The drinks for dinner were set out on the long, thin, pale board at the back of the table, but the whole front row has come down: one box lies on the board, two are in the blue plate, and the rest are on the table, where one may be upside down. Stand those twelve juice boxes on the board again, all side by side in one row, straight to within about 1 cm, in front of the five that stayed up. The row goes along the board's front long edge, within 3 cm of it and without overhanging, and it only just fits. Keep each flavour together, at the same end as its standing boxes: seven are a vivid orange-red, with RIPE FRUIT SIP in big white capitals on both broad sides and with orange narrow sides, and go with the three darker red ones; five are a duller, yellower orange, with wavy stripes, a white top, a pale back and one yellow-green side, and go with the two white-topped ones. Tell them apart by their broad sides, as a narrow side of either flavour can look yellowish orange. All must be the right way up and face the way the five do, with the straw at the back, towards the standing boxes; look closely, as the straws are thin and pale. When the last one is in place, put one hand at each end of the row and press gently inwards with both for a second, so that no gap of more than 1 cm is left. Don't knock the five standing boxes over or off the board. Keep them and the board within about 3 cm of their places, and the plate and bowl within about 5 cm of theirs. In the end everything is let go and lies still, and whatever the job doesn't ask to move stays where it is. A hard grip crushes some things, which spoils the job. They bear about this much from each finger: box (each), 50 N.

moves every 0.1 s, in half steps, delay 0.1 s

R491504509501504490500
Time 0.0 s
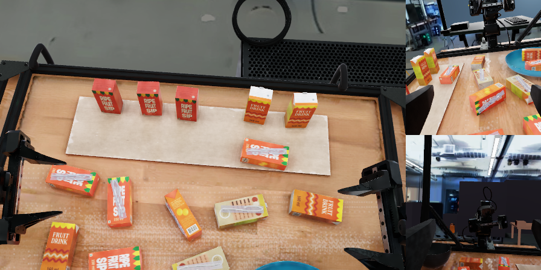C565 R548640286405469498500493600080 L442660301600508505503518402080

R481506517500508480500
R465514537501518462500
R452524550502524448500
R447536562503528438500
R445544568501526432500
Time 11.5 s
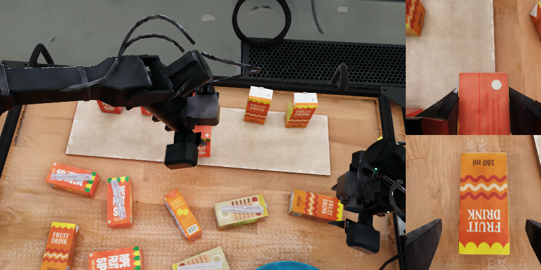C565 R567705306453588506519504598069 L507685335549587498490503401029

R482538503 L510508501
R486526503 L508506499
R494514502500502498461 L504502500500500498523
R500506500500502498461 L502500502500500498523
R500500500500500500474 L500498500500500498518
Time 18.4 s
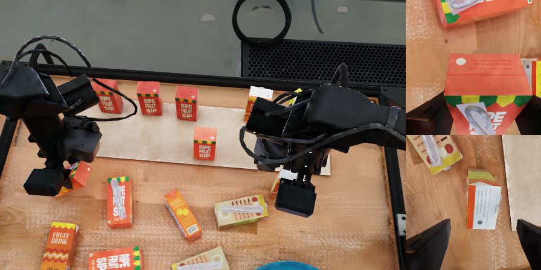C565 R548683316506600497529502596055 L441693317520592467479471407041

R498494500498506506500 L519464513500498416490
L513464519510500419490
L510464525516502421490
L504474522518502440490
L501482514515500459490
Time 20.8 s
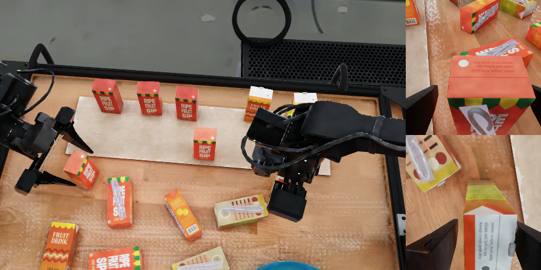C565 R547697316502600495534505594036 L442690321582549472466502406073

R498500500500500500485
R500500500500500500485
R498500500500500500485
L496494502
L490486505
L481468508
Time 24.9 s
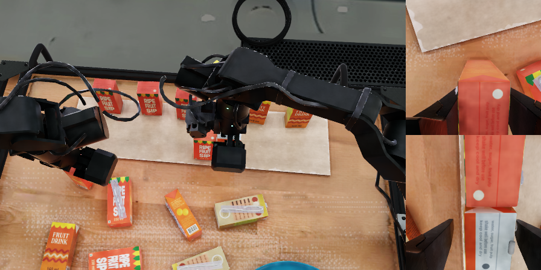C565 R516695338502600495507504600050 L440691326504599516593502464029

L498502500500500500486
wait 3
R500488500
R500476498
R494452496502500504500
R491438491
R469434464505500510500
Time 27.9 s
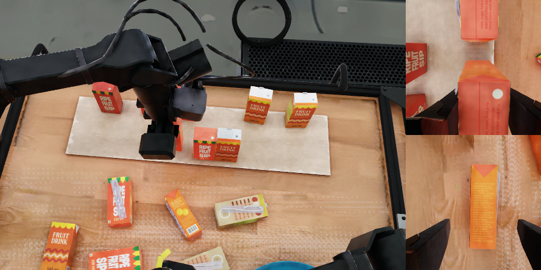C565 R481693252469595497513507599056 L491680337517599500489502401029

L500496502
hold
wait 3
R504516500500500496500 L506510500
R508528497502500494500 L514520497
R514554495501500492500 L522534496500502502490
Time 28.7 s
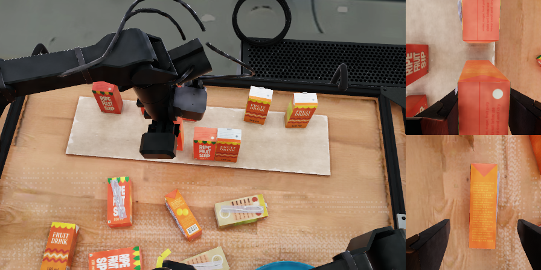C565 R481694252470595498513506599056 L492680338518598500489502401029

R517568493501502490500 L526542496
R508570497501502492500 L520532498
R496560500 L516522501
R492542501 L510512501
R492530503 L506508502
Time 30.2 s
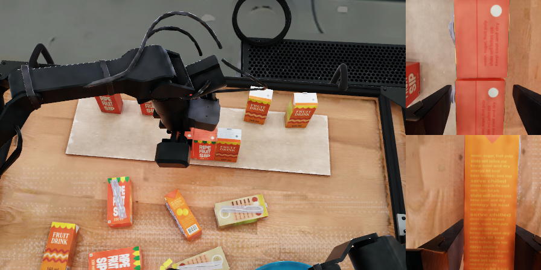C565 R483712251476597499514504599029 L498688337517599500488502401050

L496476500
R500490500 L492454497498502498500
R500476500 L491436491498504494500
R500450500 L495422466486516479500
R500430502 L502418444477526468500
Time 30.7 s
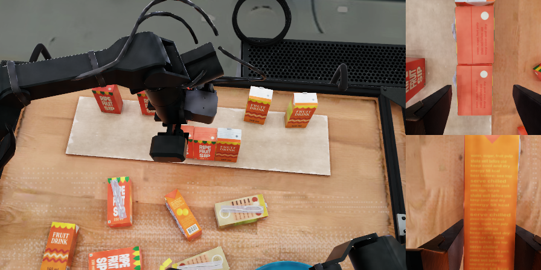C565 R483709252477597499514504599029 L496678335520598498486500401050

R507414517505510508490 L500414418472538452505
R515412533509520513490 L497410406470544444505
R526416556516534523490 L484408401471548438500
R536418573520542529490 L472406402473548438500
R546422583519548535490 L465416408479544441500
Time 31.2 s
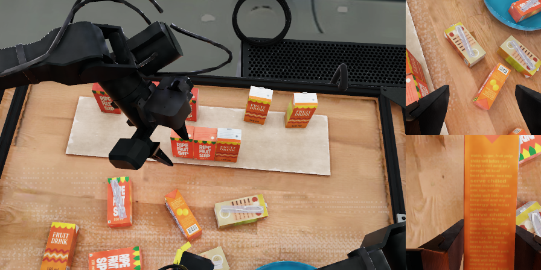C565 R487689260467594512530498596029 L494655314553576462451491413054

R555424584517548537490 L463428415484540447500
R560432580515544537490 L486466427489528463500
R564438573515542535490 L509496437494518476500
R550454554510530529490 L521512456497508490500
R535470537506520520490 L518514473
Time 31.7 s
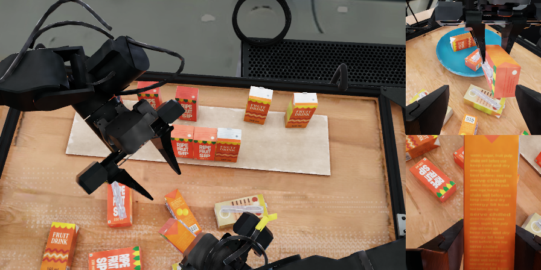C565 R501671280451577541563499577029 L490644296562550440430502429054

R517488517503508508490 L511508487
R504494506 L504504496
hold
hold
R498500500 L508506495
L515512491
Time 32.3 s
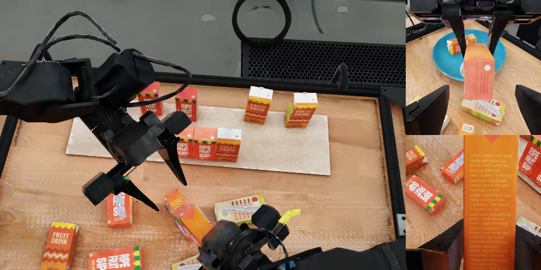C565 R504668283449573545568502574029 L492646293562550439429503429054

L524522478498498500500
L530526474
L530524472
L526522474
L519518483
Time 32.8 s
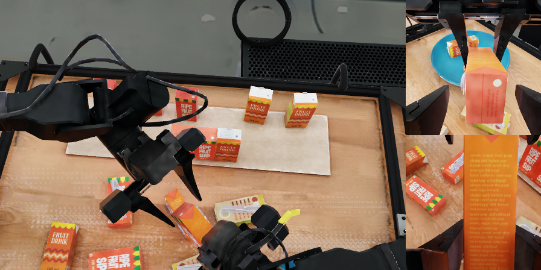C565 R504668283449573545568502574029 L498651287563549440430502429054

L513512487
L506506494500498500460
L502504498500498500460
L500502500500500502472
L500500502500500500485
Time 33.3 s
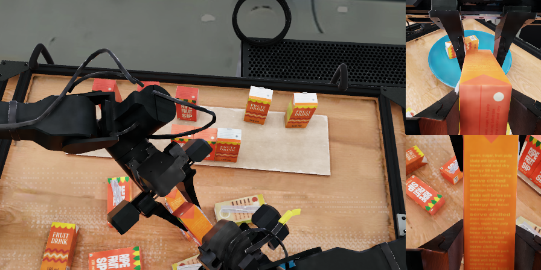C565 R504668284449573546568501573029 L500653285563549440430502428029

L500500502500500500486
L500502502500500500486
hold
hold
hold
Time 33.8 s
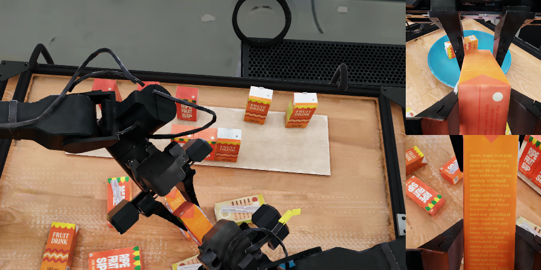C565 R504668284449573546568502573029 L500653285563549440430502429029

R500500498500500500526
R500500500500500500526
R500500500500500500520
L500498496
L500498496
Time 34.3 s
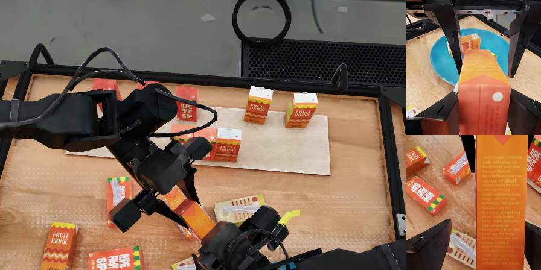C565 R504668283448573545568502574054 L500653286563550441431502428029

hold
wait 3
R506492494 L494496506
R513482487 L489492511
R524468476498498498500 L482490525500496504490
R534458471 L476490532502496506490
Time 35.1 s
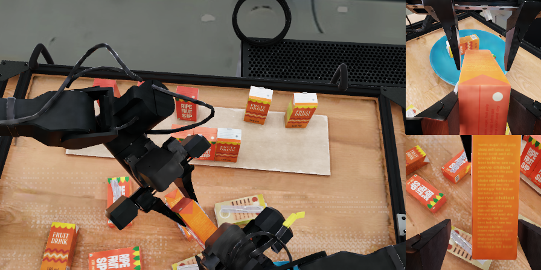C565 R506666282449573545568501574054 L499652287563550440431501428029

R532482494499490486500 L482506556506484520490
R525512518498482476500 L489526571510474531490
R522554550493466466520 L483544592518462549490
R521580567491456463520 L472554602521454559490
R524590574489446467511 L450548602523454564490
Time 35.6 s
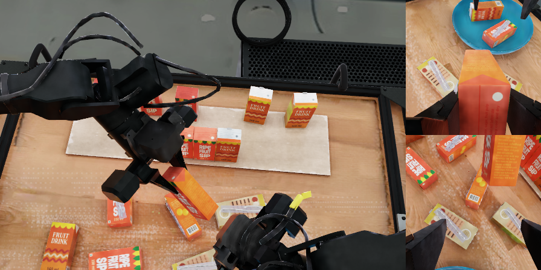C565 R513668286457583534554493584067 L495657303557571459447493415029

R530586572488442473500 L433542599525458564490
R537576565487438485500 L415526595527464564490
R543572559486436495500 L407516589527466562490
R544558547490438507500 L424516578524474552490
R543548541493442515500 L445524568521480544490
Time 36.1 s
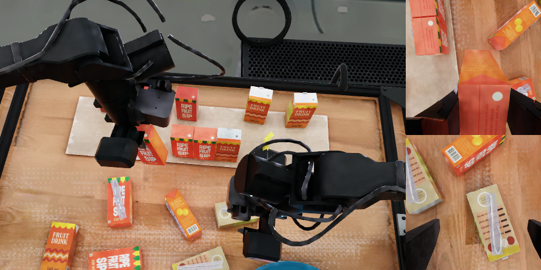C565 R520689301461592501505501600073 L478665327519598492481496402029

R532532528497458514500 L488550553512488529490
R523520518499470512500 L521568543507494515490
R510508505500486506500 L530562528503498508490
R504502502 L523546518
L513522509
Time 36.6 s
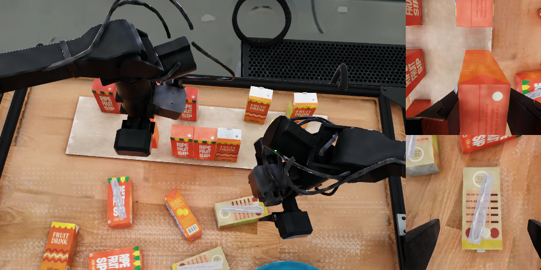C565 R526695306454588486477503597073 L478678338500600501489501401029

L502508502
hold
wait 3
R500514500 L506510500
R502530502 L512520499
R504552502 L522532496
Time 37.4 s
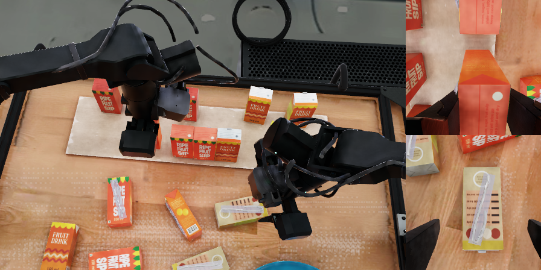C565 R526696306454588487477503597073 L480681339500600501489501401029

R502568502 L526540496502502500490
R492566499 L522532496
R484556497 L514522499
R484538497 L510512499
R486526499 L506508500
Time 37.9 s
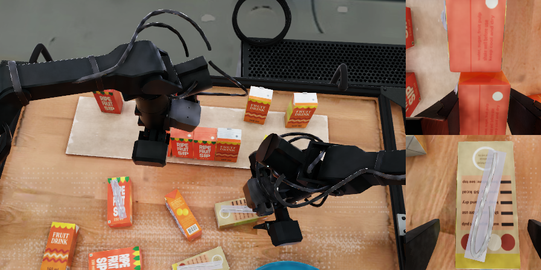C565 R524710305454588486477503597073 L484688337500600502488502401029

R494512498500500500460 L504502500500500500523
R498504498500500500460 L502502502500500500523
R500502500500502500470 L502500500500500500518
R500500500500500500486
R500500500500500500488
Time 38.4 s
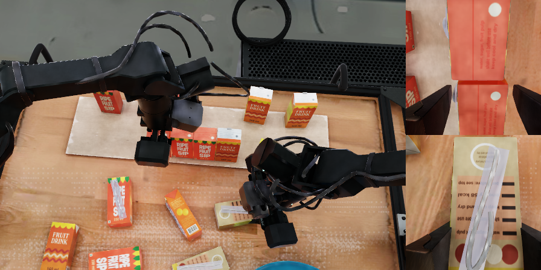C565 R523713305454588487477503597043 L485689337500600502488502401050

R500500500500500498489
R500500500500500500489
hold
hold
L498490502
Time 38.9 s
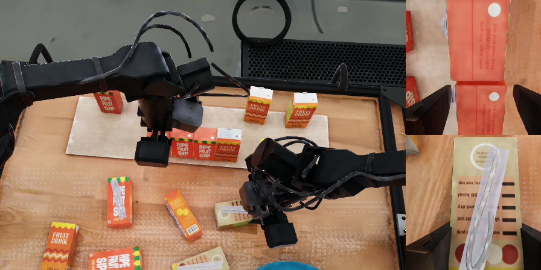C565 R523713305454588487477503597043 L485689337500600502488502401051

L500478502
R500488500 L498456498500504498500
R500474500 L496440496498506498500
R500448500498502498490 L487438485493526492500
R500430500 L478444474489546489500
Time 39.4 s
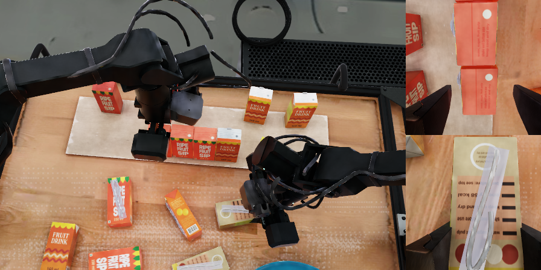C565 R524709305455588486477504597043 L484679337501600501484501401051

R512444495481514491490 L467466460487572483522
R523466490465528483490 L460482453484584479521
R535490483446546472490 L456500447484590473513
R541504479435556465490 L456506445484590471500
R540502477431562461490 L454522447484586471500
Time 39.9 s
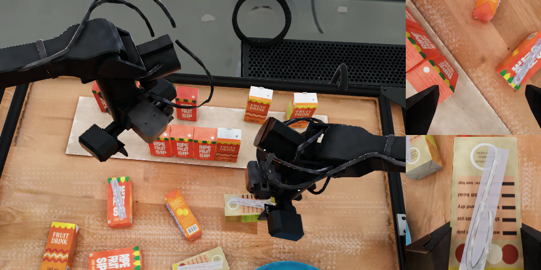C565 R530701302464589472504531595043 L475673324513597481427497431071

R538494477433564459490 L456534449484582473500
R535484479435564457490 L460560455481566481500
R533480479434564455490 L463576459477556492500
R525470482436564453490 L469566468482536497500
R521466482438564451490 L478546478486524499500
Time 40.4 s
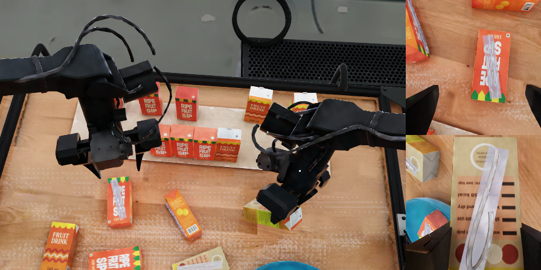C565 R542699294471577443566559546043 L463684312511589455401504484071

R517468487438562447490 L489522491494510500500
R513472489438558445490 L496506498
R508480493440552444490
R506486496442548444490
R502492500457536459490
